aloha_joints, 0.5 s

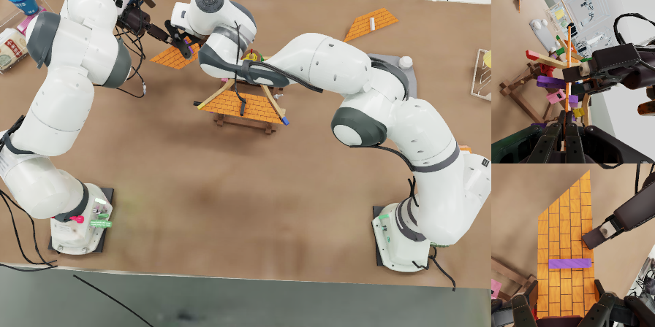R joints 54 52 3 -55 -16 128 -63, 519 176 222, 35 21 -91, 72 56 41, 75. L joints -47 49 57 -103 -91 59 82, 514 251 223, -38 -90 -22, -49 0 87, 5. Camera -262 -6 1205, 35 0 -94, 5 -100 2
[-0.820, 0.859, 0.991, -1.800, -1.595, 1.022, 1.437, 0.05, 0.943, 0.905, 0.050, -0.968, -0.281, 2.240, -1.102, 0.86]

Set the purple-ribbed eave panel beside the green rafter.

[-0.816, 0.860, 0.991, -1.797, -1.594, 1.018, 1.437, 0.21, 0.946, 0.902, 0.049, -0.973, -0.279, 2.243, -1.101, 0.41]
